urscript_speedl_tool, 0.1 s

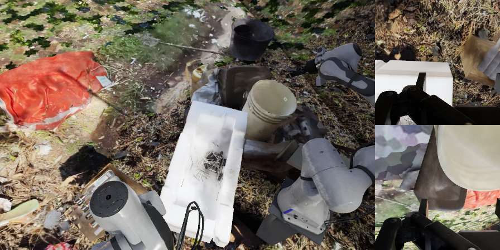R 583 960 997, -51 79 35, -77 -24 -59, 89. L -137 762 128, 0 100 -1, -97 0 26, 89. Camera 1096, 0 83 56, 100 0 0

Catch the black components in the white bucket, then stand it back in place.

speedl(in_tool([0.000, 0.000, 0.000, -0.01, 0.02, -0.03]), a=5) # right
rq_move(1) # right
speedl(in_tool([0.000, 0.000, 0.000, 0.00, 0.00, 0.00]), a=5) # left
rq_move(2) # left
